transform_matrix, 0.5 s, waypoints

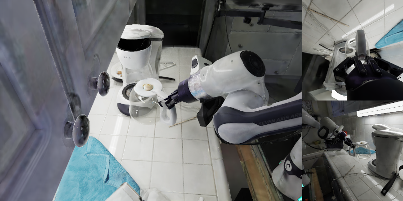R 487 -140 181, 55 -43 -72, 61 79 -1, 29. Camera 516 431 681, 3 -75 -66, -100 -3 0
matrix: -0.572 0.612 0.546 0.487 0.433 0.791 -0.433 -0.140 -0.697 -0.011 -0.717 0.181; gripper: 0.029

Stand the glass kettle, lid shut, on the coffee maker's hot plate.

matrix: -0.572 0.626 0.530 0.531 0.451 0.780 -0.433 -0.252 -0.684 -0.009 -0.729 0.175; gripper: 0.000
